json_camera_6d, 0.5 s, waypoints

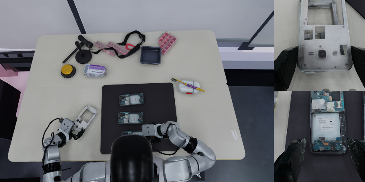R 40 214 935, -63 36 68, -9 -91 40, 57. L -292 176 966, 43 -29 86, 83 51 -24, 69. Camera 989, -2 -38 -92
{"right": {"position": [0.040, 0.214, 0.935], "rotation": [-0.768, -0.195, -0.610, -0.085, -0.913, 0.399], "gripper": 0.057}, "left": {"position": [-0.292, 0.176, 0.966], "rotation": [0.368, -0.807, -0.461, 0.827, 0.511, -0.235], "gripper": 0.069}}

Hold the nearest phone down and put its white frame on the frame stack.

{"right": {"position": [0.040, 0.214, 0.935], "rotation": [-0.768, -0.195, -0.610, -0.085, -0.913, 0.399], "gripper": 0.058}, "left": {"position": [-0.297, 0.180, 0.975], "rotation": [0.369, -0.808, -0.459, 0.832, 0.507, -0.224], "gripper": 0.052}}
